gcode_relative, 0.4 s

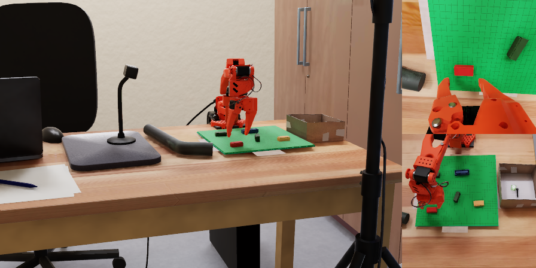R 269 -61 41, 9 -2 -100, -6 100 -3, 40. Camera 1508 -502 352, -94 25 -24, 26 97 0

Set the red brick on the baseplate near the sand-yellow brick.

G91 G1 X0.9 Y0.2 Z0.4 A0.2 B0.8 C-0.5 S40.7
